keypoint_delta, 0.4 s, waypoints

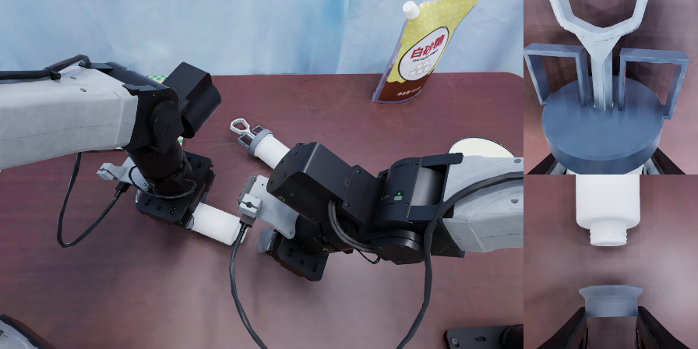R 32 490 173, -44 88 17, 37 1 93, 32. L -98 501 225, 11 99 -4, 37 0 93, 43. Camera 535, 2 86 50, 100 -2 0

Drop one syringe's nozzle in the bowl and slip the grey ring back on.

R483501504496496515489496495 L501511499498500490506499509
